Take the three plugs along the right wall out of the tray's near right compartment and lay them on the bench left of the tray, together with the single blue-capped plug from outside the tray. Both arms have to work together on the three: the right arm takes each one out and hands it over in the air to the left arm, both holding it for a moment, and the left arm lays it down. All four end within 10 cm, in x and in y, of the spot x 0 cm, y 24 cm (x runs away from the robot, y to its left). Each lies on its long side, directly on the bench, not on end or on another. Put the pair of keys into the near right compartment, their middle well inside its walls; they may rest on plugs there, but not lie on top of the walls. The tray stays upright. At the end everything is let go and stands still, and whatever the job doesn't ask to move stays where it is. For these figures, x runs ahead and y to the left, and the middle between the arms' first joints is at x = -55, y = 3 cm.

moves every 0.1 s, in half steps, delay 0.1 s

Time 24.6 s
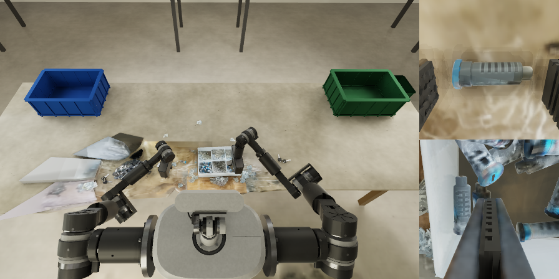C555 R538810412499600500487500599000e604759361 L439816409499600499517501599056e384771351

R510524497 L500462502
R506512500 L500454504
R502504500 L502450502
L502454504
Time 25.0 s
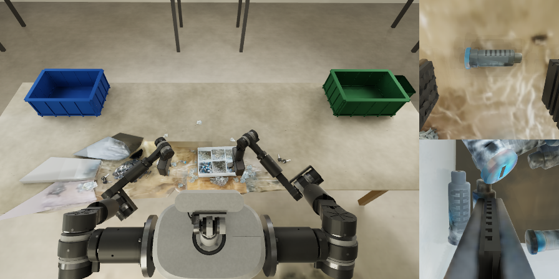C555 R539814412499600500487500599000e605761360 L439808409499600499517501599056e385769353

L502460504e518494509
L500478502e516500503
L504494500
hold
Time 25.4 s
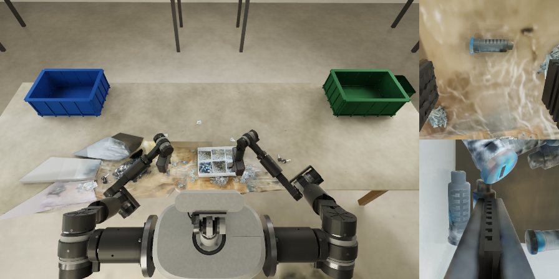C555 R539814412499600500487500599000e605761360 L439801409499600499516501599056e387768355

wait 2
R500500502498502498500
R500500504498506498500
R500500504
R500500504500504500500
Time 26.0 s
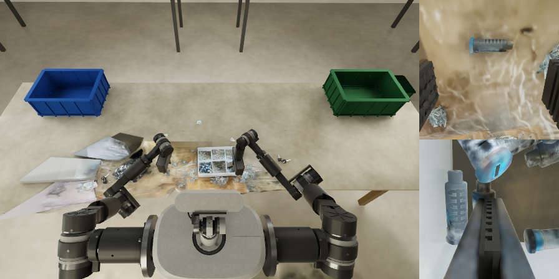C555 R539814412500600499488501599000e604760360 L439801409499600499517501599056e387768355

R500500506500506500500
R498500506500506500500
R498500506
R498500504500504500500
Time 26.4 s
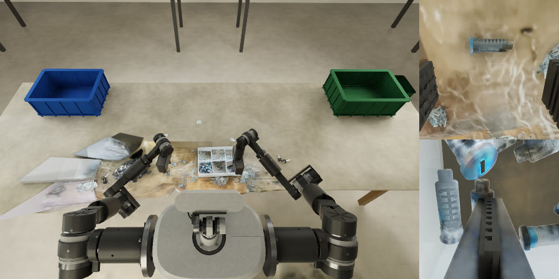C555 R540814414500600499492501600000e604760360 L439801409499600499517501599056e387768355

R500502504500506500500
R500502506500506500500
R500500506500506500500
R500500504500506500500
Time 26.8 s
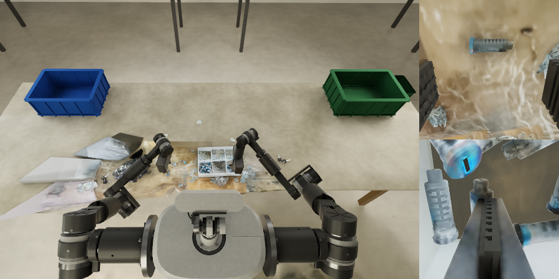C555 R540814415500600499496501600000e603760361 L439801409499600499517501599056e387768355

hold
hold
R494484502
R490466503
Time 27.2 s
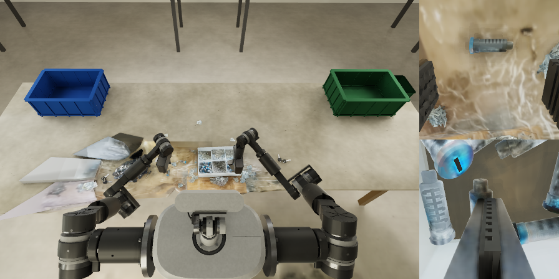C555 R540814415501600499498501600000e603760361 L439801409499600499517501599056e387768355

R496466500500500500516
R506472498500500500516
R506490498502500500506
R504508498
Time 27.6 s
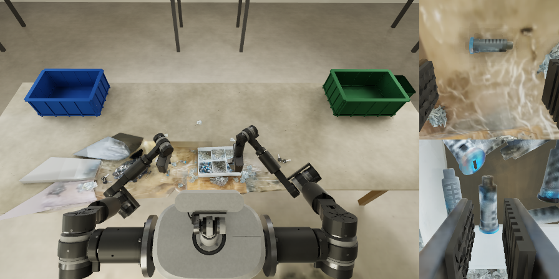C555 R539809414501600498498502600016e602758362 L439801409499600499517501599056e387768355

R502514496
R502512498
R502506500
hold
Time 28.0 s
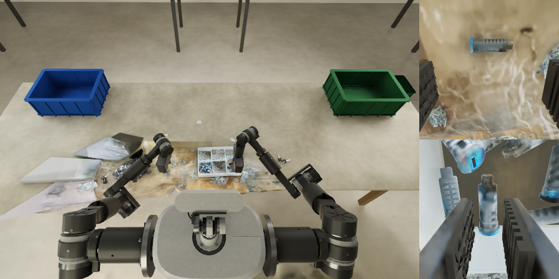C555 R540810414501600499498501600016e603759361 L439801409499600499517501599056e387768355

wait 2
R498510498500498502500
R496520498500494502500
R500524498
R500524498
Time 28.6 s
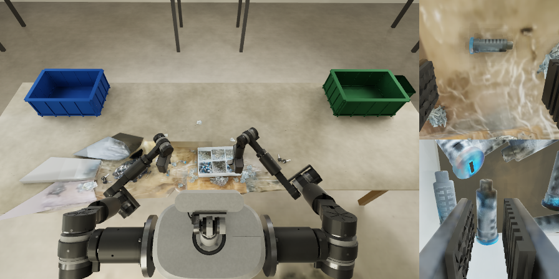C555 R539812414500600500496500600016e604760361 L439801409499600499517501599056e387768355

R496522496
R494520496
R496512496
hold
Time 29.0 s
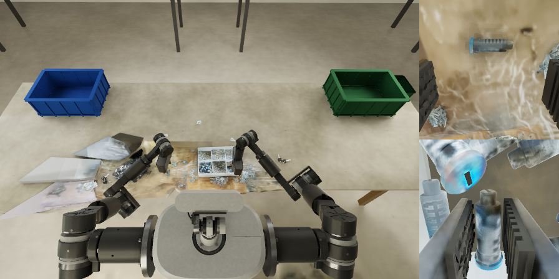C555 R539817414500600500496500600015e603761360 L439801409499600499517501599056e387768355

R500500500498500500490
R500500500500500500490
R498500500500500500495
R500500500500500500495
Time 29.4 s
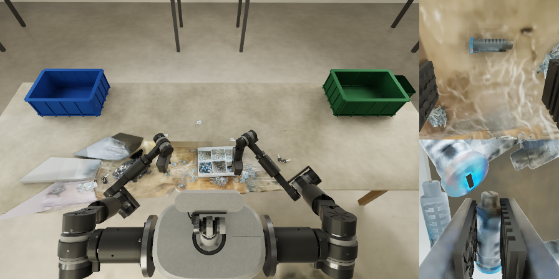C555 R539817414500600499496501600011e603761360 L439801409499600499517501599056e387768355

R500500500500500500495
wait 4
R500490502 L522490505500498492500
R498482504 L545478510499494484500
R502466504 L559468511501490476500
R506450504 L567464513501488472500
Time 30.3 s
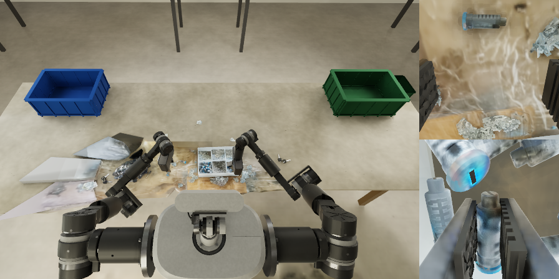C555 R539815414500600499496501600011e603760360 L445798411508600499514500599056e390768355

R494430506498506502490 L575462510500486468500
R482414505496512504490 L581460510500486464500e555514485
R466430508491530511490 L583458512500486464500e555512485
R455452512485546515490 L587454511500486464500
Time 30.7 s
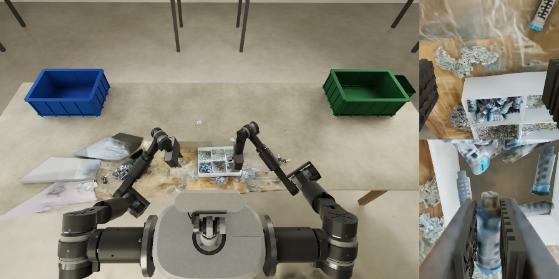C555 R537800414498600496505505600011e600756364 L461790414532595502502497600056e399769353

R446472511481552517490 L581456512500488466500
R444484507479554519490 L577458512498488468500
R444486509479552519490 L571462510498488470500
R444486509479552517490 L565464511501488472500e518506491
